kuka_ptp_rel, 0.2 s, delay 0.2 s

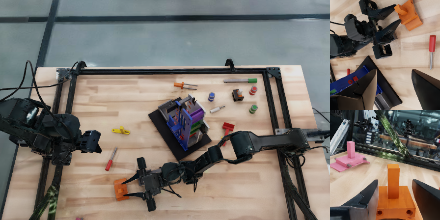R joints 14 153 83 68 0 -10, -150 161 51, -24 97 -2, 95 24 18, 36. L joints -15 49 52 -58 0 90, -58 242 222, -15 -57 -81, 21 78 -59, 37. Camera -310 11 1041, 43 1 -90, 0 -100 -1

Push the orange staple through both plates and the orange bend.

R: PTP_REL {A1 -0.12, A2 1.21, A3 2.55, A4 -1.34, A5 -0.13, A6 0.00}
R: GRIP(36.8)
L: GRIP(37.3)
